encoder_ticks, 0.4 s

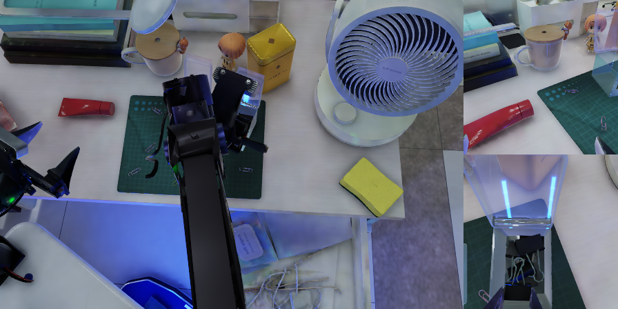R joints 45 137 123 -46 20 33, 443 75 94, 57 8 -82, 15 -99 1, 17. L joints 1 2 0 -10 -3 2, 233 312 115, 97 6 -24, 5 -100 -2, 88. Camera 219 -117 735, 26 23 -94, 57 -82 -5
2559,3601,3444,1524,2278,2421,17,2060,2074,2051,1930,2014,2067,88

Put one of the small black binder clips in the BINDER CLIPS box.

2555,3623,3425,1560,2273,2411,0,2060,2074,2051,1930,2014,2067,88
